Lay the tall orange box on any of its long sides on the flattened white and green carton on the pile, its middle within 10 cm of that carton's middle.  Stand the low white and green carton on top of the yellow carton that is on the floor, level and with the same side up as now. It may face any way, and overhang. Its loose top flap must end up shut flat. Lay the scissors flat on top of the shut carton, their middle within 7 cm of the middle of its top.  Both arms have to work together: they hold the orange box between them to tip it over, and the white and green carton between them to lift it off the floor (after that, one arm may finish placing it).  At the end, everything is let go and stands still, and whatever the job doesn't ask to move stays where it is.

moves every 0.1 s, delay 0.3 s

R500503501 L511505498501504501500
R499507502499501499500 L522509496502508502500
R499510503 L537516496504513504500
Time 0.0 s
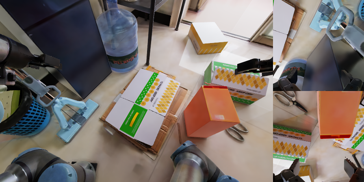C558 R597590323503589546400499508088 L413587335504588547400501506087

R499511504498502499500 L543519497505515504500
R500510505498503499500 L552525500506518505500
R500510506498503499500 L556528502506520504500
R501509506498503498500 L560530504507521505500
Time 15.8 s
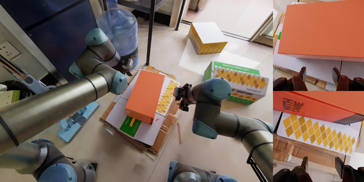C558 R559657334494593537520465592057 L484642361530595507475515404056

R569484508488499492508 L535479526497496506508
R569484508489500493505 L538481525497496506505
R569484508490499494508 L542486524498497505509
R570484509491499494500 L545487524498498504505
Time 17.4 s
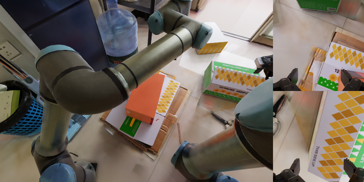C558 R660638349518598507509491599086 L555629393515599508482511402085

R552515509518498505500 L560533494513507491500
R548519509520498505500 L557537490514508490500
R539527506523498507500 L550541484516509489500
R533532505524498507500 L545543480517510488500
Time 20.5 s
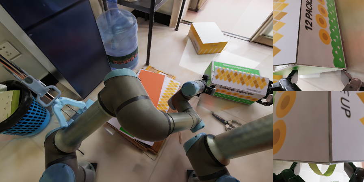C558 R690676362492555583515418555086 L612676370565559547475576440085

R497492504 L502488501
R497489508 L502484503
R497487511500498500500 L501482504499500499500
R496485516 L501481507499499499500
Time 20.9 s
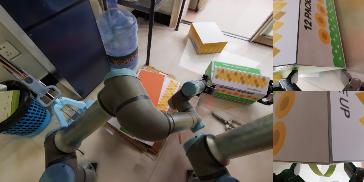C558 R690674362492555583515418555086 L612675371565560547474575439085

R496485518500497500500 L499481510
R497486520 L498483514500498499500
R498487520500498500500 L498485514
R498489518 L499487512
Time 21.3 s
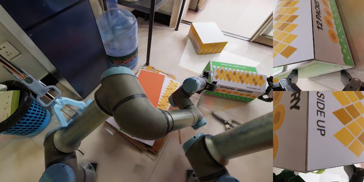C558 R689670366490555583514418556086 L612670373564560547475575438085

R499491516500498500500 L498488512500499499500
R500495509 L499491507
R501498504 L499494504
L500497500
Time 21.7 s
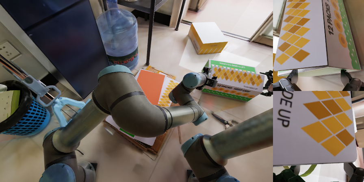C558 R688665373488555583513418556086 L611666378564560548477575438085

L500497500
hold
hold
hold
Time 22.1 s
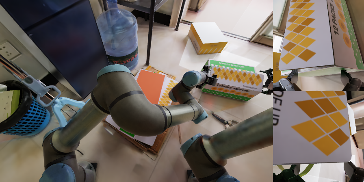C558 R688664374488555583513418556086 L611665379564559549478575438085

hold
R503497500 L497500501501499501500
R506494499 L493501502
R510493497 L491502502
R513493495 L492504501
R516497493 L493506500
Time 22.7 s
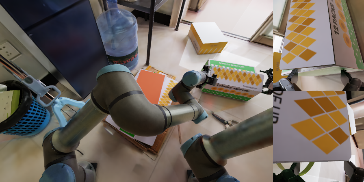C558 R689664374487555583513418556086 L610665379564559549478575438085

R517501492 L493507499
R517508491501499500500 L493510498500499501500
R516512490 L493511497
R512516489 L495513496
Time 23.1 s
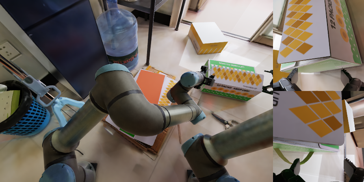C558 R694663372488555583513418556086 L607666379563559550478575438085

R508519489 L496515495501499500500
R501520491 L497516495
R496520493 L498516495501498501500
R490517496 L500513496
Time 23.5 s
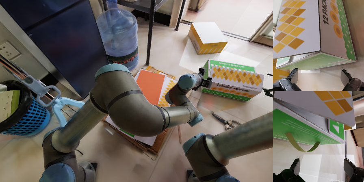C558 R699667369487554583512418555086 L605669378562560550478575438085

R488515497 L501512496
R485511500 L502510497
R484508502500499500500 L503508497500499501500
R484505503 L503506498
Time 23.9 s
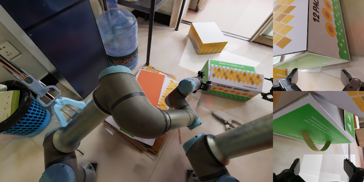C558 R698674366487554583512418555086 L605674376561559552479576439085

R486503502 L504504498
R487500503 L504504498
R489499503 L505503498
R490499503 L505503499
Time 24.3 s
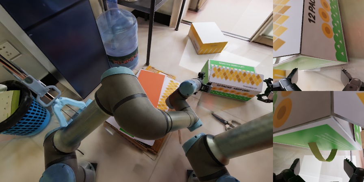C558 R692677367486554583512418555086 L606675375561560553479576439085

R491499502 L505503499
R492498502 L505503498
R494498502 L505503498
R496498501 L503502499
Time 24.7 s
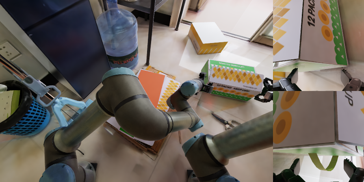C558 R689677368486554583512418555086 L608675375561560553479576439085

R498499501 L501502500
L500503500
L501503499
L501503499
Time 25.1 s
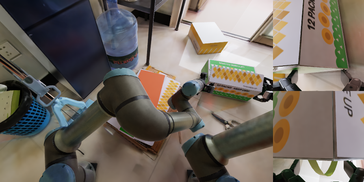C558 R687676368486554583512418555086 L609675375561560553479576439085

L501502499
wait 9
R498498500 L501500499
R498497500 L501499499
R498496501 L502497499
R497496501 L503496498
R497495501 L503494498
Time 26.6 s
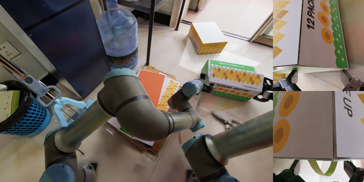C558 R687676368486554583512418555086 L609676375560560553479576438085

R497494501 L503492498
R498495501 L503491498
R498495501 L503491498
R498497501 L503493498
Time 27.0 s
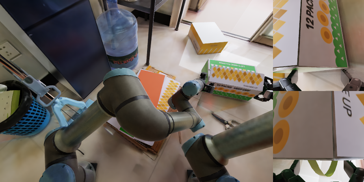C558 R687675368487554583512418555086 L609676375560560553478576438085

R498498501 L503495498
R498499501 L503496498
R498499501 L503496498
R498500501 L503496498
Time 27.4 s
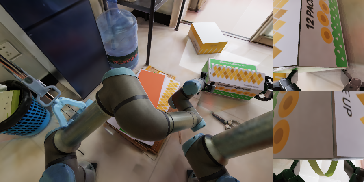C558 R687673368487554583512418556086 L609674375560560553478576438085

R498500501 L503496498
R498500501 L503496498
R498500501 L503496498
R498500501 L503496498
R498500501 L503496498
R498500501 L503496498
R498500501 L503496498
R498500501 L503496498
R498496502 L503492499
R497492502 L502488499
R497486504 L502482501
R496483506 L502481502
R496481509 L502479505
R496479511501499501500 L501476506
R496478516501498501500 L501474509500500500500
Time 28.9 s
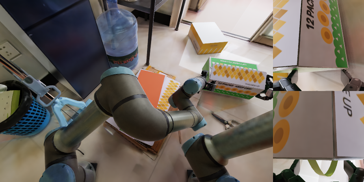C558 R687670369487554583512418555086 L609671376560560553478576438085

R496477520501497500500 L501474510500499500500
R496477526500496500500 L501474514500498499500
R496477529500496500500 L501474516500497498500
R496478534500495500500 L502475519500497498500
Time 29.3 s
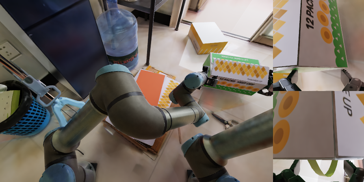C558 R686663373485553583512417555086 L608663379559561553478575438085

R496481536500495500500 L502477521500497499500
R497484538500495501500 L502479522500497499500
R497486539500495501500 L503482522500497499500
R497487539500495500500 L504486522500497498500
